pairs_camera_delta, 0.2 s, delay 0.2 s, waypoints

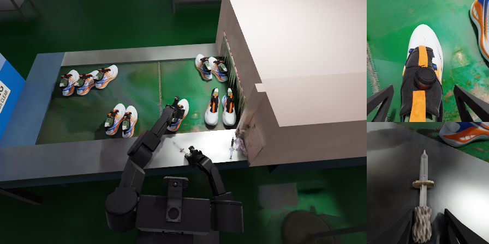R 33 210 1361, -56 -21 80, 73 -57 37, 44. L -44 -75 1456, 24 -11 96, 93 31 -19, 85. Camera 1274, 0 -54 -84

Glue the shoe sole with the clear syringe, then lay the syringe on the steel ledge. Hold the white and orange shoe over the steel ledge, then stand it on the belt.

R: position x=+9 y=-9 z=-18 rotation rx=+0.0 ry=+1.0 rz=+0.6 grip=+2 | L: position x=-12 y=+9 z=-21 rotation rx=-1.9 ry=-0.8 rz=-0.5 grip=+1
